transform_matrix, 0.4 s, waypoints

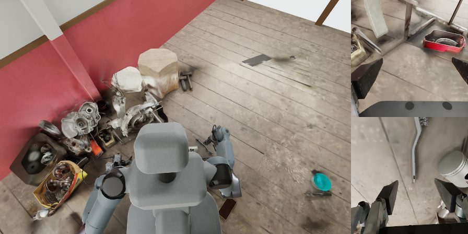R 407 -302 116, 26 23 -94, -66 75 0, 60. L 296 328 234, 78 -22 -58, -26 -97 1, 101. Camera -176 -38 1510, 51 -2 -86, -7 -100 -2
right matrix: -0.703 -0.664 0.256 0.407 -0.624 0.748 0.227 -0.302 -0.343 0.000 -0.939 0.116; gripper: 0.060
left matrix: 0.566 -0.260 0.782 0.296 -0.140 -0.965 -0.220 0.328 0.812 0.015 -0.583 0.234; gripper: 0.101

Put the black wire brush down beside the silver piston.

right matrix: -0.703 -0.661 0.262 0.406 -0.621 0.750 0.228 -0.300 -0.348 -0.002 -0.938 0.127; gripper: 0.061
